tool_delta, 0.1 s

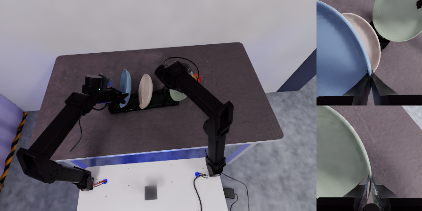R 140 708 537, 56 71 43, 79 -30 -54, 3. L -173 701 485, 65 59 48, 73 -29 -62, 3. Camera 941, -2 86 52, 100 3 0

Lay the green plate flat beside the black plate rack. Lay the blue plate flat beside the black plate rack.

R487525497506495499497 L477513479503494507497
